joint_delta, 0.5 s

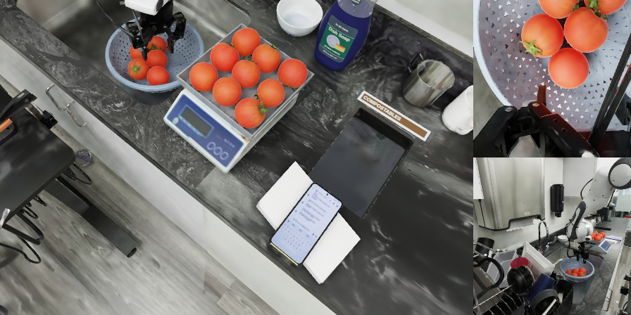R joints 5 45 -25 -114 26 143 74, 506 -208 -24, -17 1 -99, 91 -38 -16, 67. Camera 135 -717 672, 35 22 -91, 63 -78 6

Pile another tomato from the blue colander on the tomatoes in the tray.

R478578535520532560485513
